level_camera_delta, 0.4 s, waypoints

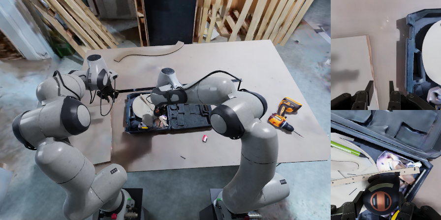R -69 994 662, -19 98 -7, 44 2 -90, 59. L -376 934 712, -1 100 -1, 100 2 7, 30. Camera 1122, -2 83 56, 100 2 0

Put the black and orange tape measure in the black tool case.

R389508564498542500460 L501499495500500499501
